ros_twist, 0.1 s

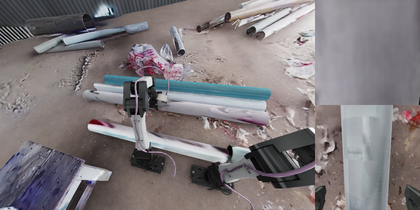R 129 -507 123, -2 -25 -97, -100 2 1, 90. L 386 199 47, 1 -23 -97, -100 -1 0, 89. Camera -80 1 733, 54 24 -81, 24 -96 -12

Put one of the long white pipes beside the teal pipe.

right_twist: {linear: {x: 0.000, y: 0.000, z: 0.000}, angular: {x: 0.00, y: 0.00, z: 0.00}}
right_gripper: {position: 0.090}
left_twist: {linear: {x: 0.001, y: -0.004, z: 0.096}, angular: {x: 0.00, y: 0.00, z: 0.00}}
left_gripper: {position: 0.090}
